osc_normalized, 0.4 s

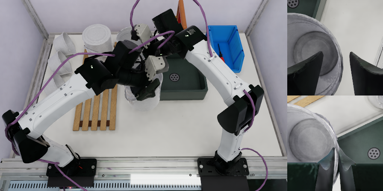R 337 -7 271, 29 61 -74, 91 -42 0, 4. L 214 -19 283, 23 -73 -64, -96 -30 -1, 39. Camera -171 1 943, 48 1 -88, 0 -100 -1

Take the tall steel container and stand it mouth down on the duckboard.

[0.000, 0.000, 0.000, -0.001, -0.003, 0.003, 1.00, 0.002, -0.004, -0.062, 0.000, -0.001, -0.002, 0.10]
